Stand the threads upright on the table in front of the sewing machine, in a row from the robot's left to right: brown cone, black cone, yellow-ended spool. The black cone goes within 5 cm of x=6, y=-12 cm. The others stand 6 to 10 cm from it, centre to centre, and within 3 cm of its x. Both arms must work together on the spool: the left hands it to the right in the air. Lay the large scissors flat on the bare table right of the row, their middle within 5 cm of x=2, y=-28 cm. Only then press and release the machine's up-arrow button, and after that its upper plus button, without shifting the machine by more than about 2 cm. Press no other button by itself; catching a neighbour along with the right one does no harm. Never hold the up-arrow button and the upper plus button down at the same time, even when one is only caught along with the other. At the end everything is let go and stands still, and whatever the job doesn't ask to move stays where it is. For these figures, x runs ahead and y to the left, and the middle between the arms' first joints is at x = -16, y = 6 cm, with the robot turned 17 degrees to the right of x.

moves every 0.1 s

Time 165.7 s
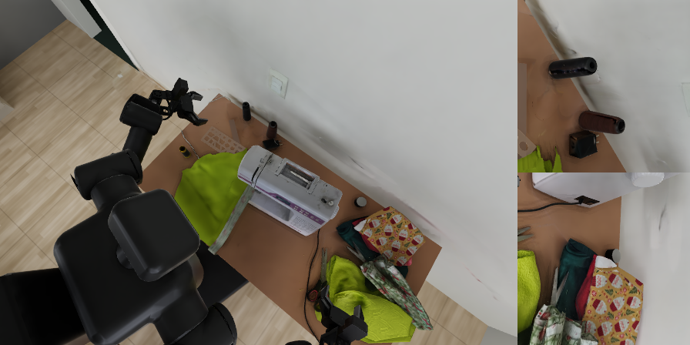C573 R573720217541558571585502448107e472706161 L449722388578559520526498403107e373712305

R494508496497501502494
R488516492494502504494
R478527486490504506485
R472534482487505508488
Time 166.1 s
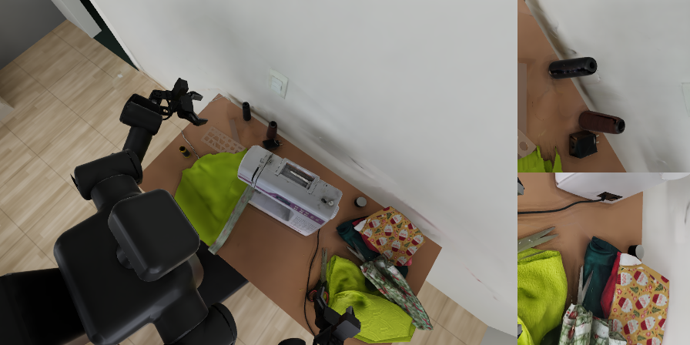C573 R568728212541568562583502444096e468704159 L449722388578559520526498403107e373712305

R467540480486505510480
R466541480486505510486
R467539481486504510481
R469536482487504509487
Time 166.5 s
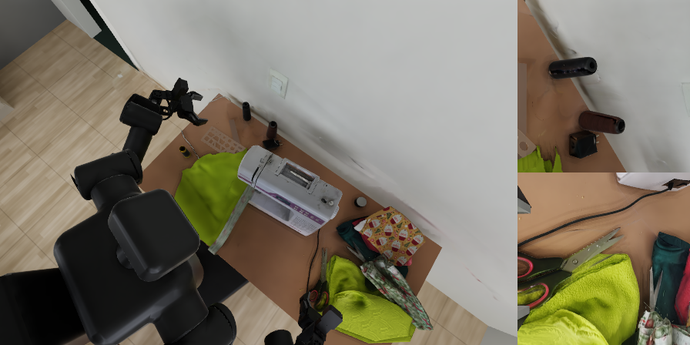C573 R555744203534583543578501437074e461700155 L449722388578559520526498403107e373712305

R477526487491503506488
R483518492494501505494
R492509496497501503500
R498502500
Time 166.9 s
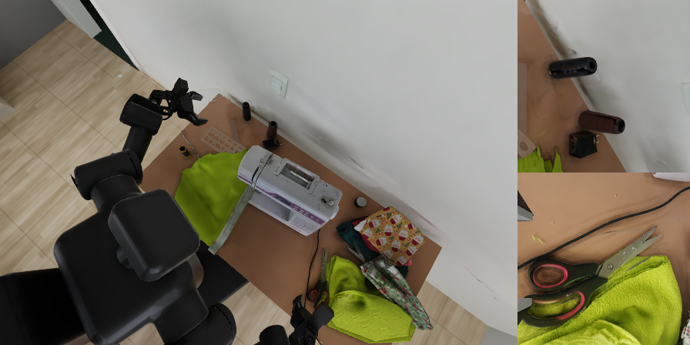C573 R549750200530588536576501435065e459699153 L449722388578559520526498403107e373712305

hold
hold
hold
hold
R506508505501509498481
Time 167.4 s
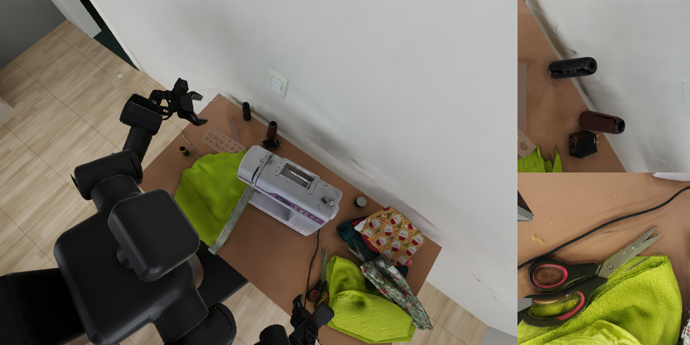C573 R550750200532588535574499433062e459700156 L449722388578559520526498403107e373712305

R510517510503518496481
R510524517506522496465
R511526518506525495474
R508521516505517497480
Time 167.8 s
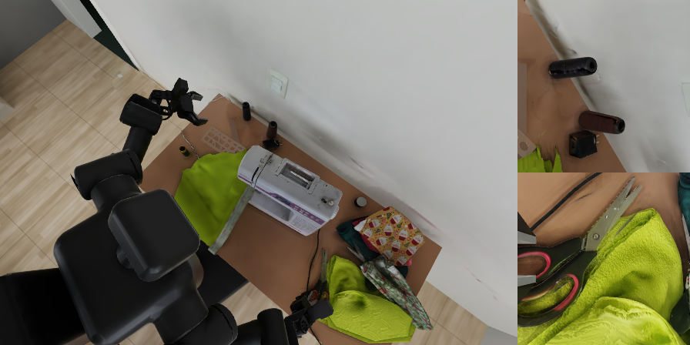C573 R555759205548584526550499413026e453710174 L449722388578559520526498403107e373712305

R505515513504508499492e499507517
R507512505501503500500e505501500
R506512501
R507512503
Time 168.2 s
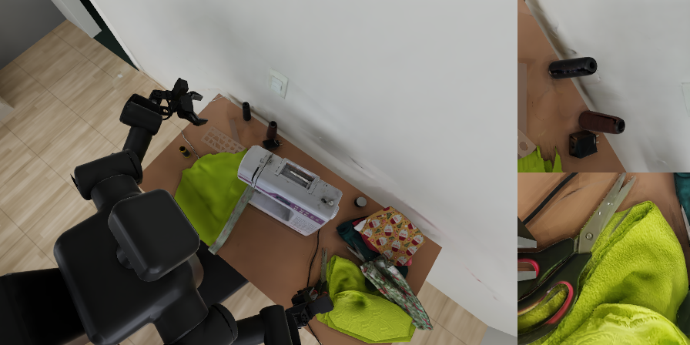C573 R558764207550583526546500411021e453712178 L449722388578559520526498403107e373712305

R506512504
R503508502500500500479e505499493
R501503501500500500479e503498492
R499501497499500500489
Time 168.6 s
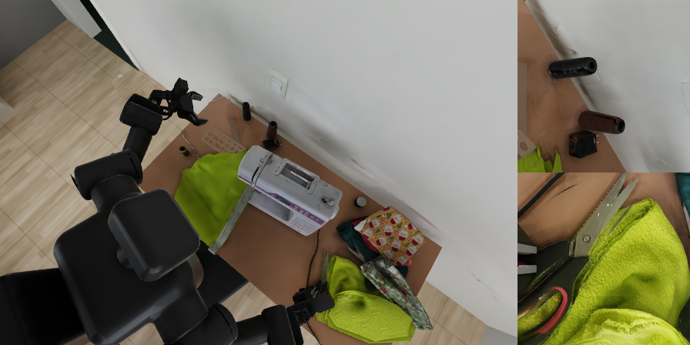C573 R559767208550583526546500411011e455712177 L449722388578559520526498403107e373712305

R499501499500500500490
R499501499500500500490
R499493499
R499484500
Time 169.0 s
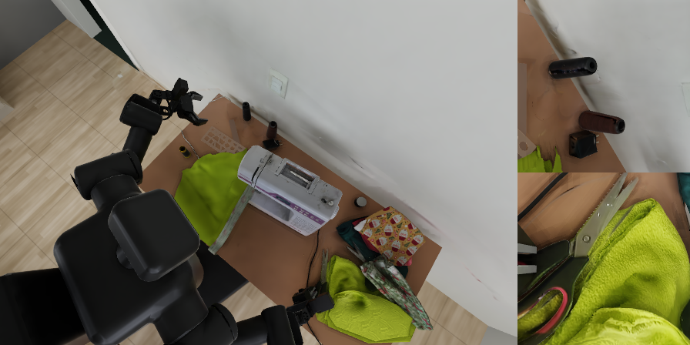C573 R558765208549583526546500411011e455712176 L449722388578559520526498403107e373712305

R501478500
R503478501e508497489
R503487501e507498491
R503494497
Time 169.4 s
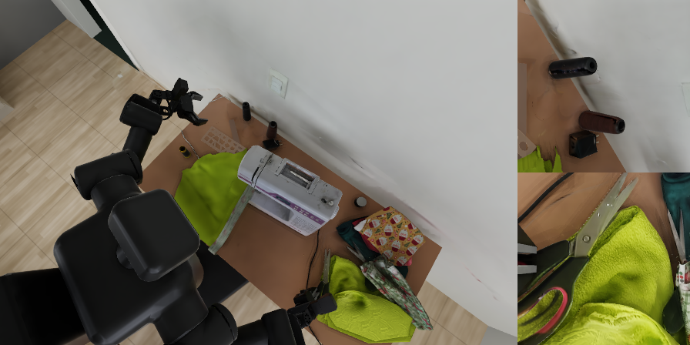C573 R559759208550583526546500411011e457711174 L449722388578559520526498403107e373712305

hold
hold
hold
R490499503
R479500507
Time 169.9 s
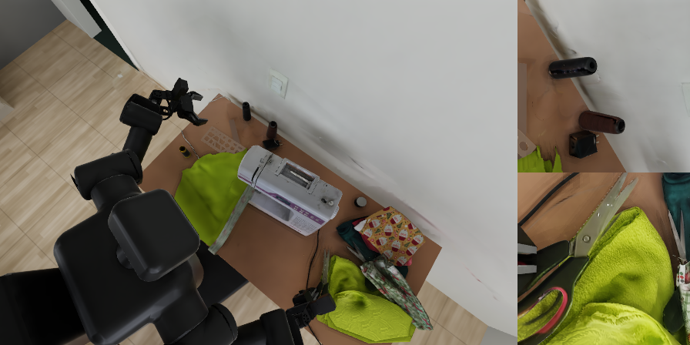C573 R556759209550583526546500411011e454710173 L449722388578559520526498403107e373712305

R461502514
R451502517
R444502519500501501490e453476491
R442502519e458468479
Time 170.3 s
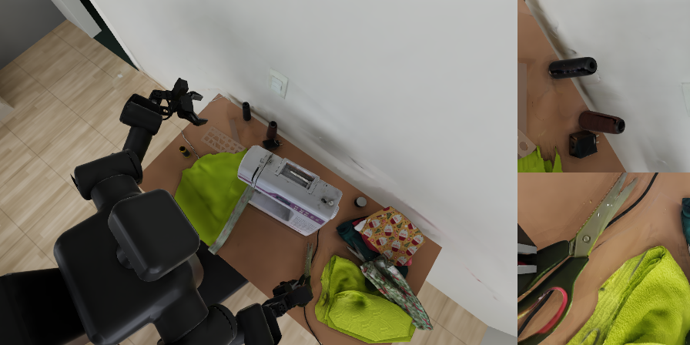C573 R537759216551582525544499410011e438704173 L449722388578559520526498403107e373712305

R451508513
R460514510
R478518506
R490521503
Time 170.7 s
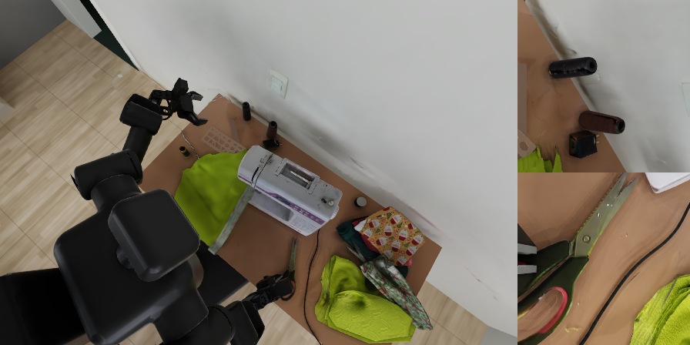C573 R525764219550583525545500411011e429695168 L449722388578559520526498403107e373712305

R498514500e510497485
R499507501e513496480
R500503498500499500514
R499502500500500500514
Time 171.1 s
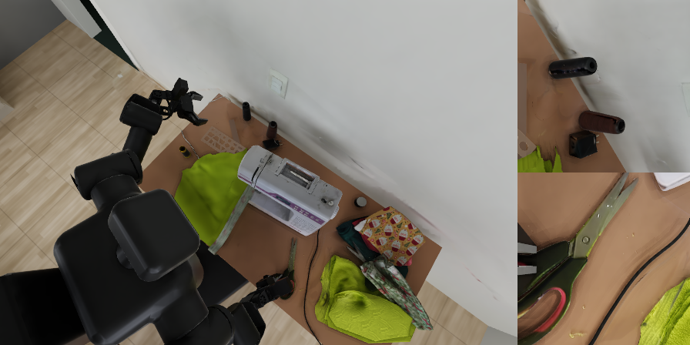C573 R525767220550583525545500411016e432695163 L449722388578559520526498403107e373712305

R499501499500500500511
Re505498493
Re506498493
hold
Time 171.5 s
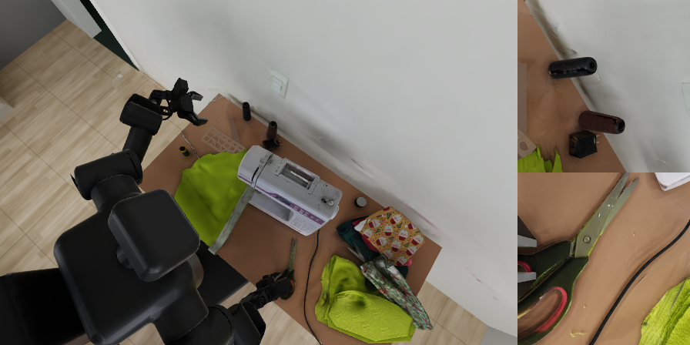C573 R525767219550583525545500411023e433694162 L449722388578559520526498403107e373712305

hold
hold
hold
hold
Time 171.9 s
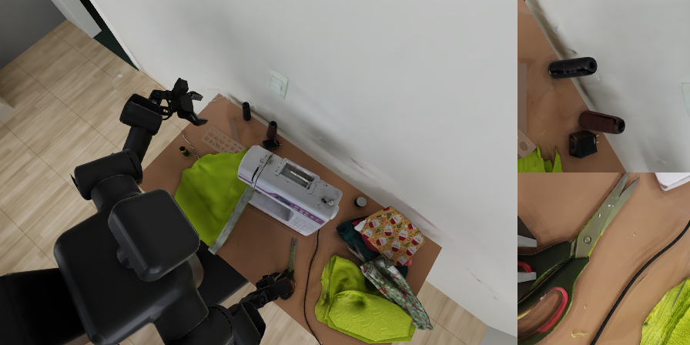C573 R525767219550583525545500411023e433694162 L449722388578559520526498403107e373712305

hold
hold
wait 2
R494489498 L508505504501498499496
R489478495 L516511508501496498500
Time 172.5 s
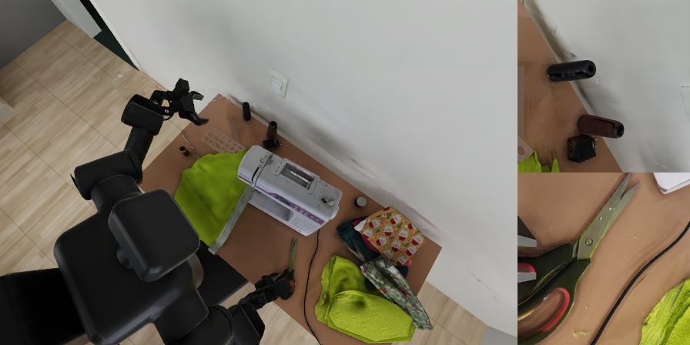C573 R523764219550583526545500411023e433692159 L450723389578558522528499404105e375712305

R492472499503492498505 L525517511501495496490
R497471505506485497505e519469456 L530519514502493496492
R502471508507480496509e532466451 L532521514501493496488e518506501
R505472510507476494507 L533521514501494495492e515504503
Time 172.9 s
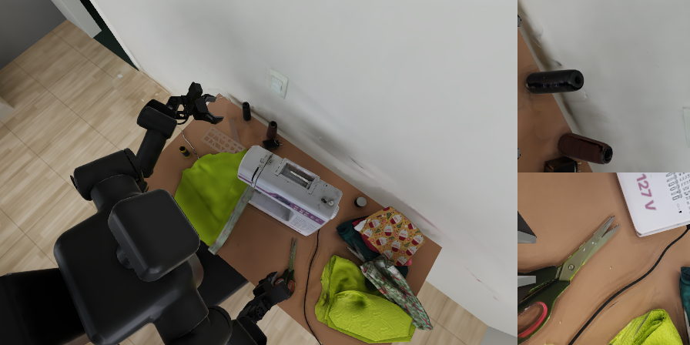C573 R522752223545577545565506424030e439681146 L462731396579553532538501407093e384716304

R505473512508476494510 L531522514501494496488
R505473512508477495507 L532521513501493496492
R505474511508477495509 L526516510501495496492
R506473511508476494506 L520512507501497497495e501499508
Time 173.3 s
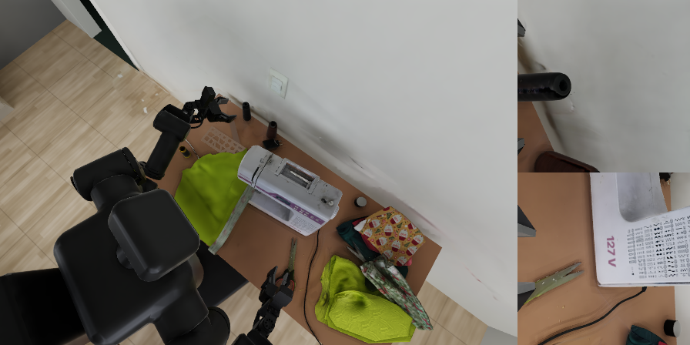C573 R523740229530566569588509453041e450672136 L473738401578547541546500411082e391718304

R506474510508477494509 L510507504e489496511
R507474511508477494507 L502504499
R507474512508477495510 L500502499
R508472513508477494507
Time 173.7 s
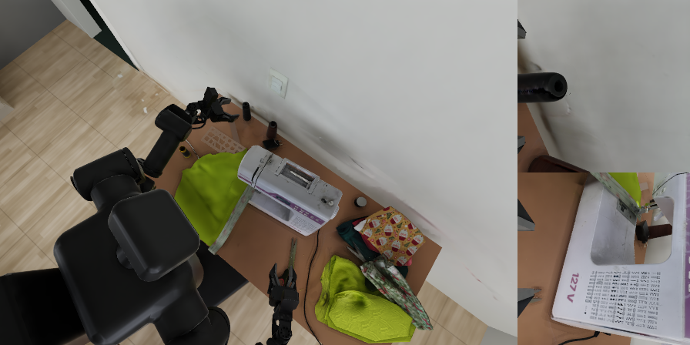C573 R525729235507554584599507488051e462670133 L474739401578547541547500411080e388717306

R508474512508479494509 Le488496507
R508477511508481495506 Le485495509
R507484508505487496505 L498503499
R505490505503493497500e511507503
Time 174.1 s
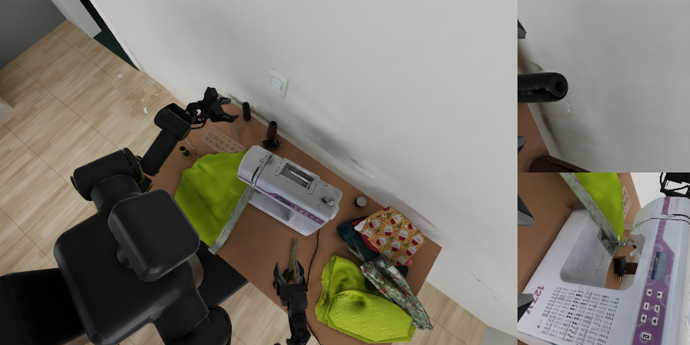C573 R527721239489546588599501512059e472671133 L474739401578547541546501411080e385716308

R501495502502497499500e503506502
R502498501 Le492497505
Le492497505
hold
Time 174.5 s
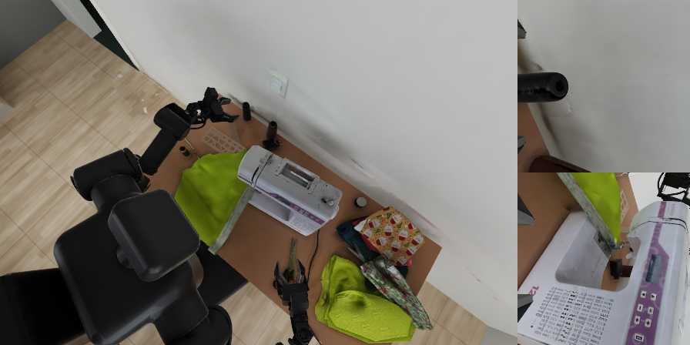C573 R527720239488545588599500513059e473672133 L474739401578547541546500411080e384715309

hold
hold
hold
hold
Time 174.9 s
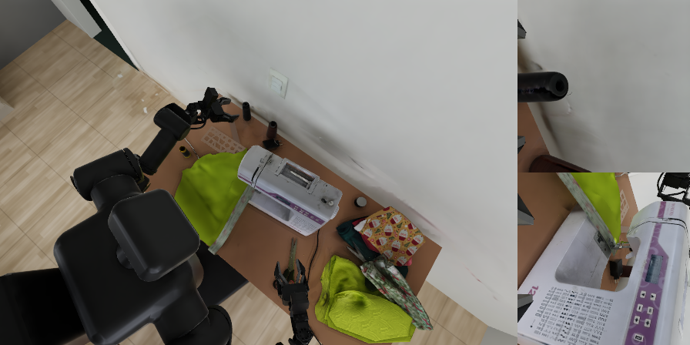C573 R527720239488545588599500513059e473672133 L474739401578547541546500411080e384715309

hold
hold
L511506506500500500489
L522512512500500500489
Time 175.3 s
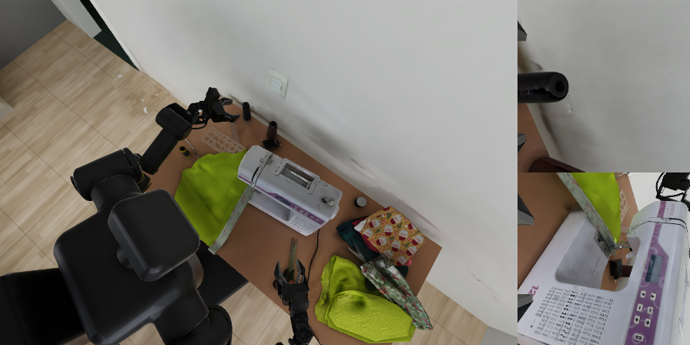C573 R527720239488545588599500513059e473672133 L477741403578547541547500411074e386715311

L529514515500500500481
L530514516500500500486
L525511513500500499491e515497519
L520508510e510496517
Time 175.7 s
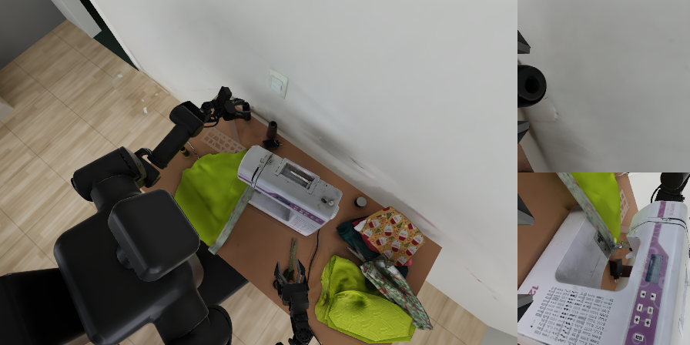C573 R527720239488545588599500513059e473672133 L487747408578547541547500412058e393715317

L510505506500500501460
L505501501500500500460
L501498501500500500471
L501499501500500500483
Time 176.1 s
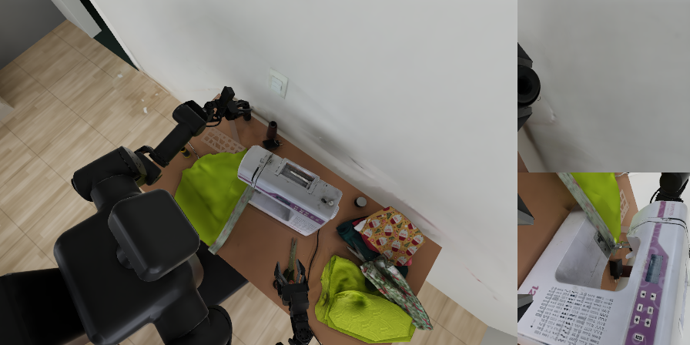C573 R527720239488545588599500513059e473672133 L489748409578547541547500412034e394714319

L501499500500500500483
L501499500500500500483
L501485500
L501471500
L501463503
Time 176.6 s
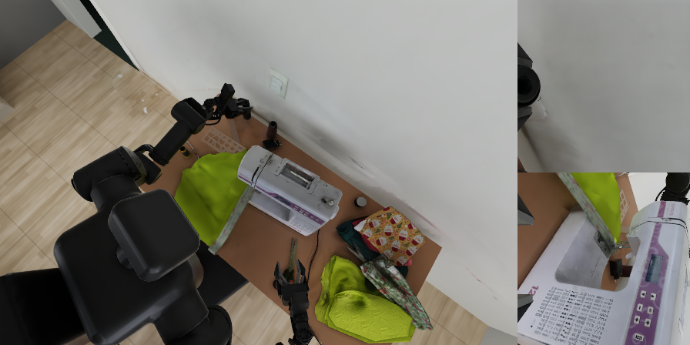C573 R527720239488545588599500513059e473672133 L489742408577548541547500412034e394714320

L500465503
L500478502
L500490502
hold
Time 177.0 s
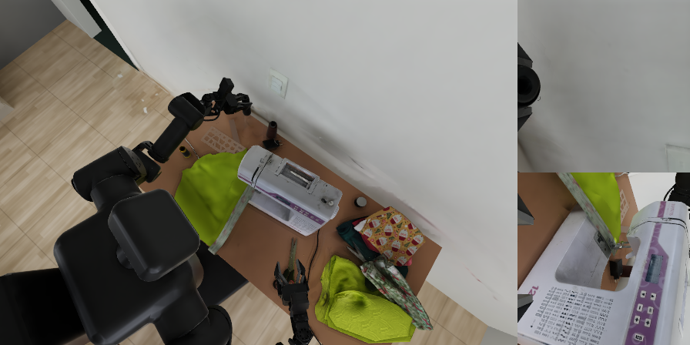C573 R527720239488545588599500513059e473672133 L489735409578548541547500412034e393713321

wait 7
L494494489500503499490
L488488479500505499490
L478483466501508499490
L473477455501510498490
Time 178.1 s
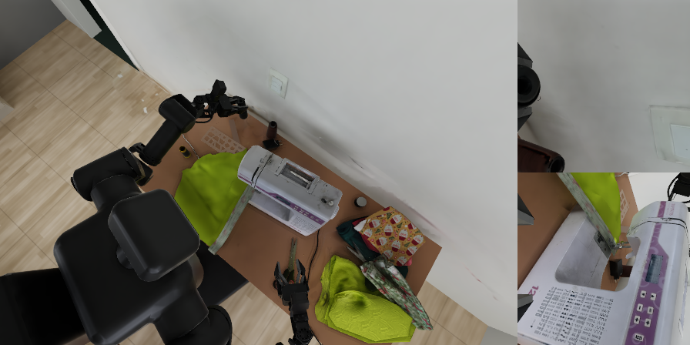C573 R527720239488545588599500513059e473672133 L484728398583545533538499407034e384713316

L467481450501510499490
L466484448501511499490
L465492446500511499490
L464496446500511499490
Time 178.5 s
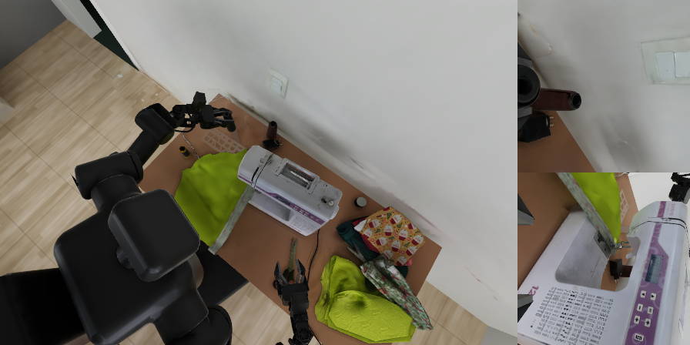C573 R527720239488545588599500513059e473672133 L471721376589542519521499402034e367708303

L464500445500511499490
L464501445500510499490
L464502445499510500490e460464458
L465502444499511500490e461456462
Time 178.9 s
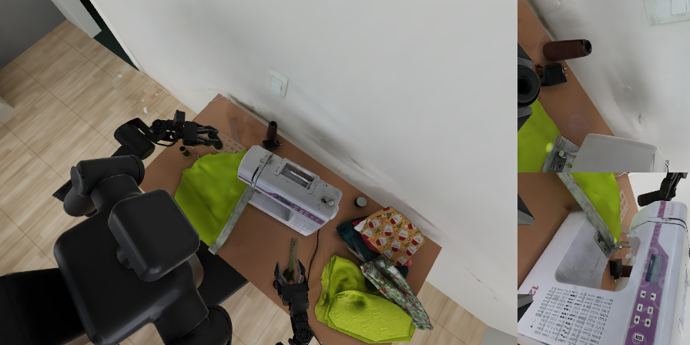C573 R527720239488545588599500513059e473672133 L457719353592539504505500400034e352697286

L472503441500512500490
L479503438500512499490
L495502436499516499490e476463491
L506503435498519500490e477469513
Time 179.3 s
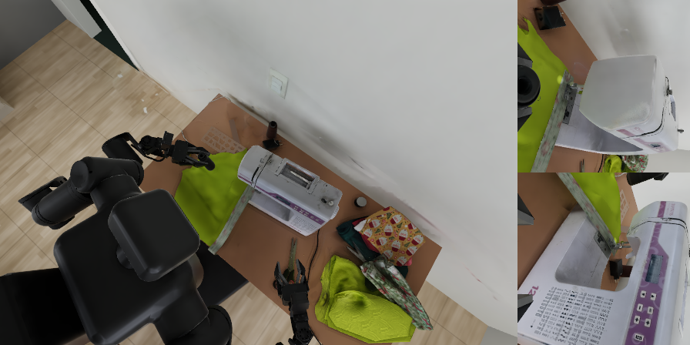C573 R527720239488545588599500513059e473672133 L452719328592537485483501401034e343684278

L519502436498521500490
L528502440498520500490
L535499443499520499490
L537499444500520498490
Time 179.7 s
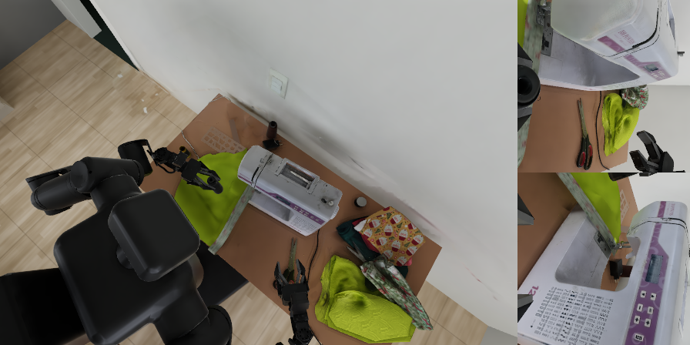C573 R527720239488545588599500513059e473672133 L463720304583537459456500410034e342685289

L541499448500515499490
L544499450500511500490
L547498452500506500490
L549499454501502500490
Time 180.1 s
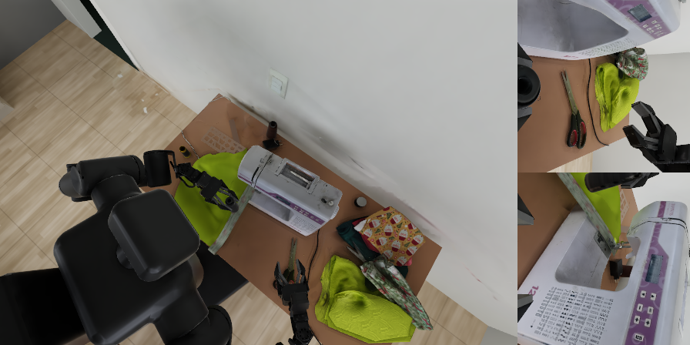C573 R527720239488545588599500513059e473672133 L481722285577540450446499416034e355699300

L551499454501501500490
L552498455501501501490
L551503456
L550507456501501501490
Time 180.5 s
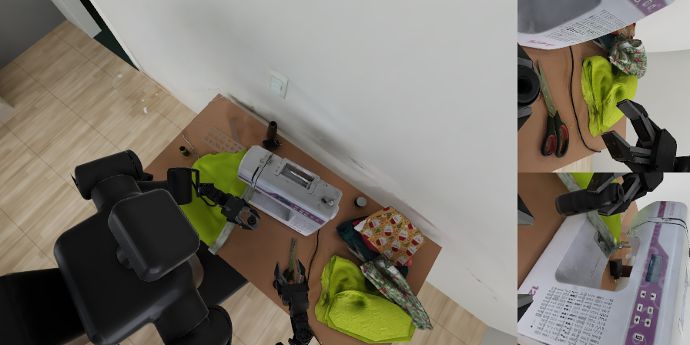C573 R527720239488545588599500513059e473672133 L501724269576543451446500416034e376713299

L540524465501500503490
L532533472501500502490
L517545485502500503490
L507546492e504501507
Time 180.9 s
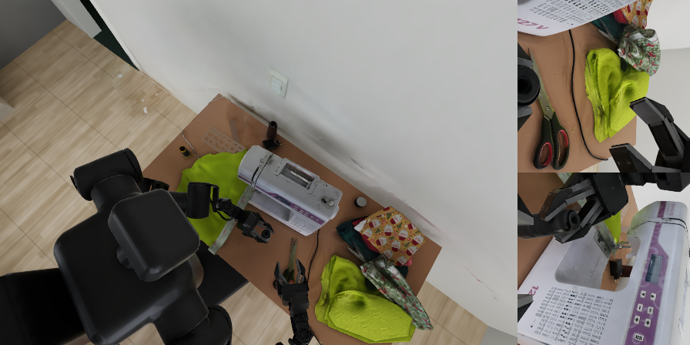C573 R527720239488545588599500513059e473672133 L512738259575545452446500416034e387717295

L501538497501499502490e500500511
L499529499
L500514498
L500509499
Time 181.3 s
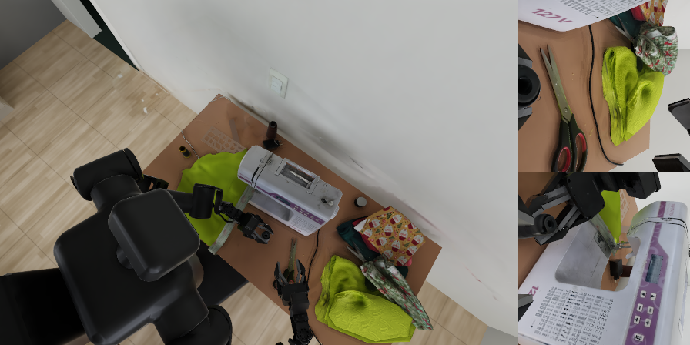C573 R527720239488545588599500513059e473672133 L512747259575547453447500415034e387717298

L500503499500500500518
L500502500500500500518e502500510
L500501500500500500514e502500510
hold
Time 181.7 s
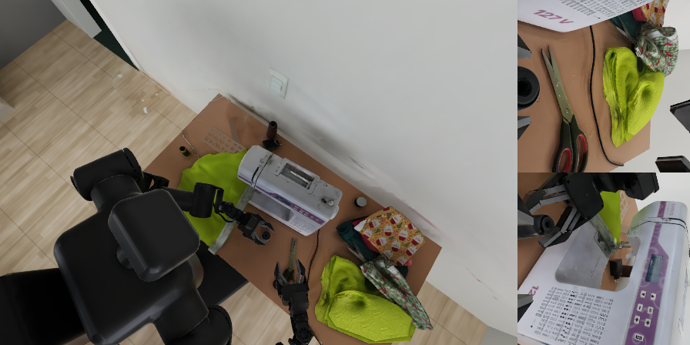C573 R527720239488545588599500513059e473672133 L512748259575547453447500415050e388717300

hold
hold
hold
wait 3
L489494507500500500505
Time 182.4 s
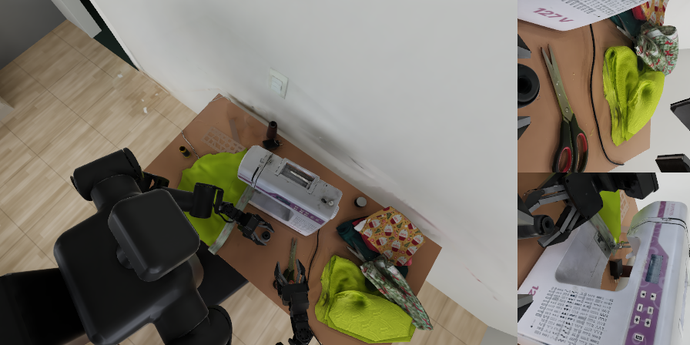C573 R527720239488545588599500513059e473672133 L512747259575547453447500415051e386717301

L479487513
L464482524499499499505
L455480531499498498500
L449484537499497498500
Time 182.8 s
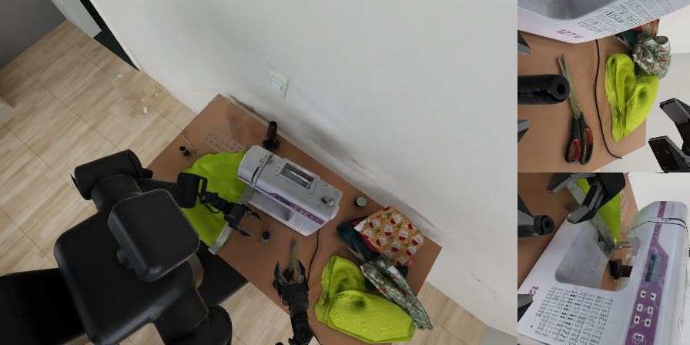C573 R527720239488545588599500513059e473672133 L497740270577544454448500414056e371709306

L449485538498496497500
L448488540498496497500
L448490541498496497500
L451493545499491498500e454449497
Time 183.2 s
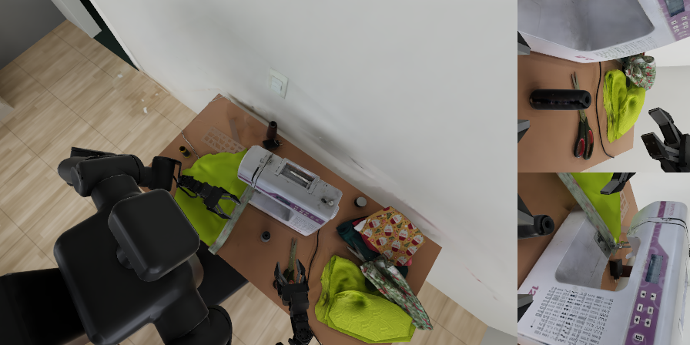C573 R527720239488545588599500513059e473672133 L477734286582537457454500411056e349691311

L454496548500487500500e460451485
L456500551500484501500
L459502554500481501500
L463504557500479502500
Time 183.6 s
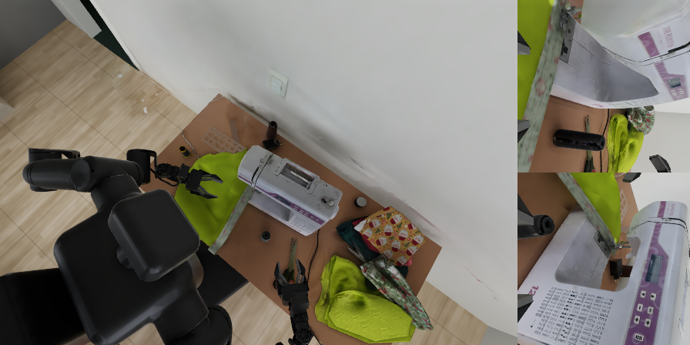C573 R527720239488545588599500513059e473672133 L461732307591536479477500403056e337676303

L466503558500478502500
L481503561501479502500e498498473
L494505564500479502500e505514482
L517502561501484501507
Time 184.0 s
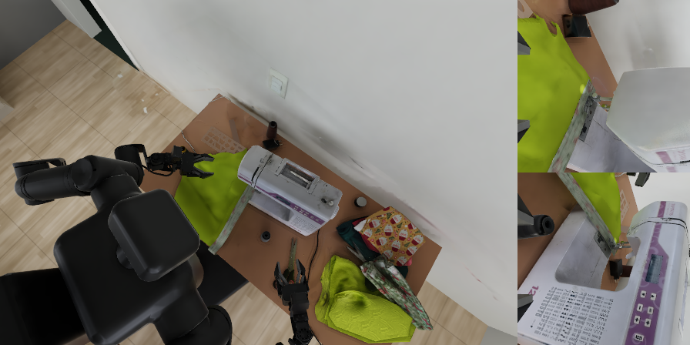C573 R527720239488545588599500513059e473672133 L456735332592540506507498400057e337676295

L532503555501490502507
L544500550501493502509
L549500545501494502506
L552499542501495501507e543544532
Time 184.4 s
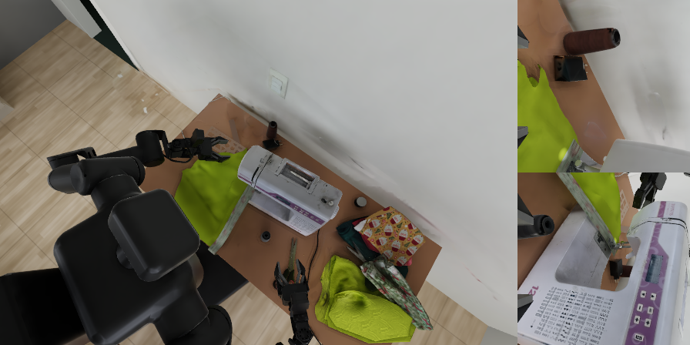C573 R527720239488545588599500513059e473672133 L472738352588545517519499402067e348691308

L553500542500494501505e549542529
L553500543500493500507
L553499543500494501505
L549500540500494501507
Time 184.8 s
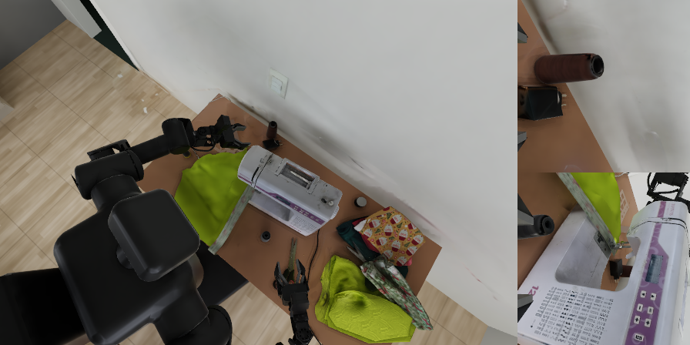C573 R527720239488545588599500513059e473672133 L492740369584548525529500404075e368705319

L547498538500494501505
L534500526500496501500
L523497518500498500500e528508507
L510500508e514505500
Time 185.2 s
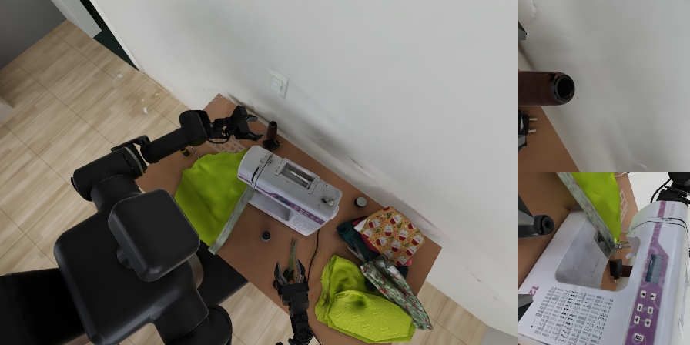C573 R527720239488545588599500513059e473672133 L504740379582549529534500406078e383709325

L504499502
hold
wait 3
L512505504500500500492
L524510508500500500492
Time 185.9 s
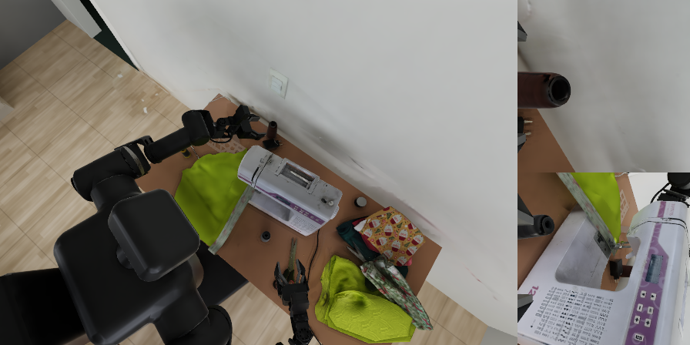C573 R527720239488545588599500513059e473672133 L507742380582549529534500406074e387710325

L532512509500500499485
L533513510500500499490
L527512508500500500494
L521509507
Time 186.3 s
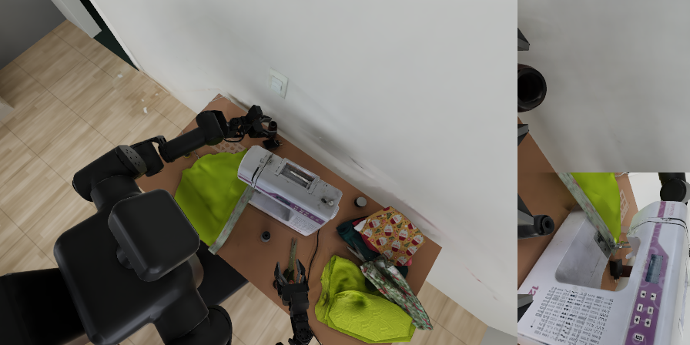C573 R527720239488545588599500513059e473672133 L519747384582549530534500406063e398711328

L511504504500500500460
L504501501500500500460
L501499500500500500472
L500500500500500500486
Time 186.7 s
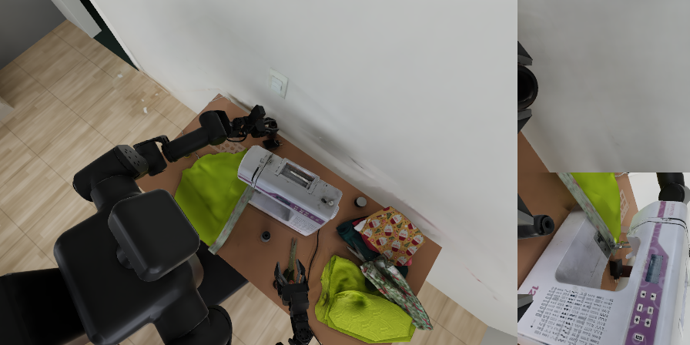C573 R527720239488545588599500513059e473672133 L521748384582549530534500406038e401711328

L500500500500500500486
L500500500500500500486
L500491500
L500482500
L501468502
L501461503
